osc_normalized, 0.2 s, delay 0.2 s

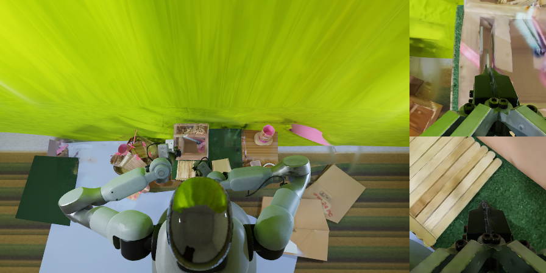R 329 41 8, 40 31 -86, 63 -78 1, 0. L 434 159 96, 60 -11 -79, -2 -99 12, 1. Camera 47 -11 1243, 37 1 -93, 1 -100 -1

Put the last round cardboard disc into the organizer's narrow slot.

[0.004, -0.002, 0.012, 0.000, 0.000, 0.000, 1.00, 0.007, -0.005, 0.000, -0.004, -0.005, 0.002, 0.71]
